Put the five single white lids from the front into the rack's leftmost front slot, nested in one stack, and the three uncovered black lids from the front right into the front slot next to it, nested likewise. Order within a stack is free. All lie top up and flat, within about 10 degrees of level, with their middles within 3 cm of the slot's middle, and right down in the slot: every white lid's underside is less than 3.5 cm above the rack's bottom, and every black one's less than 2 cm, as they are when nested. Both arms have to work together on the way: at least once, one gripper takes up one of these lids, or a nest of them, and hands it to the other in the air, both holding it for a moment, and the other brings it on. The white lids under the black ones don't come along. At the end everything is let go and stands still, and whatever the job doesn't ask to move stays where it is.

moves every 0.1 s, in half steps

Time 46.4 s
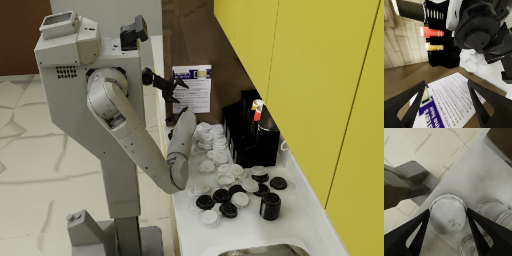C535 R478819680472593525567500574077e475781560 L490754692583555512446584492089e361756747

R461502491
R459504493
R465506495
R474504497
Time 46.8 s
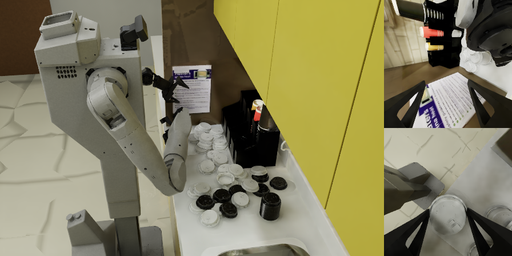C535 R472820679472593525567500575077e473782559 L490754692583555512446584492089e361756747

R484502497e502498494
R487502497e504498495
R485504496
R484502495
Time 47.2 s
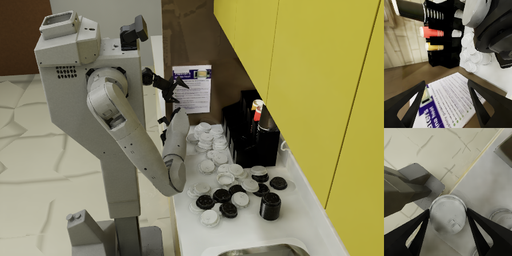C535 R469820679472593525567500574077e472782558 L490754692583555512446584492089e361756747

R481502495
R481502495
R488502498500500500514
R494504498498500499513
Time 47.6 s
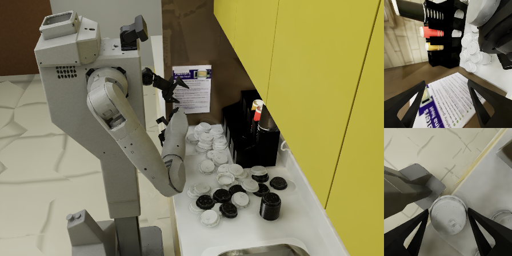C535 R467819679472593525567500574080e472782558 L490754692583555512446584492089e361756747

R496504499498500499509
R496502499
hold
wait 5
R500480500
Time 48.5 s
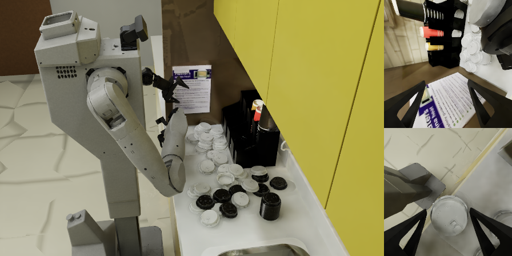C535 R466820678472593525567500574089e473782558 L490754692583555512446584492089e361756747

R500458500
R504440498 Le482536452
R514432496 Le476548434
R531446471501498498500 Le475550429
